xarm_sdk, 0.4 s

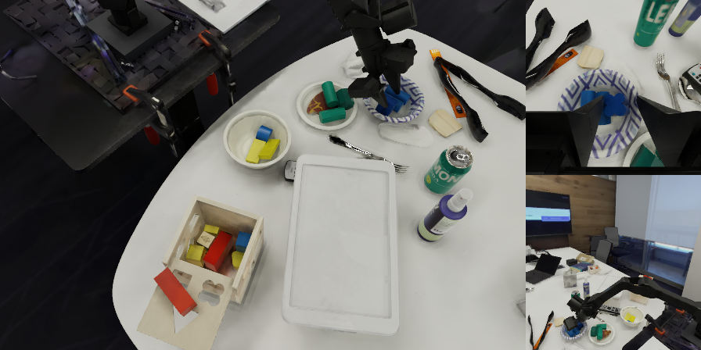R 526 318 69, 63 0 -78, 3 -100 3, 49. Camera 724 -342 845, -32 34 -88, 74 67 0
arm.set_servo_cartesian([526.3, 317.5, 69.1, 177.9, -39.0, 3.2])
arm.set_gripper_position(487)

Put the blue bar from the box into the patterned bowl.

arm.set_servo_cartesian([510.8, 312.6, 119.0, 177.8, -38.8, 3.2])
arm.set_gripper_position(848)
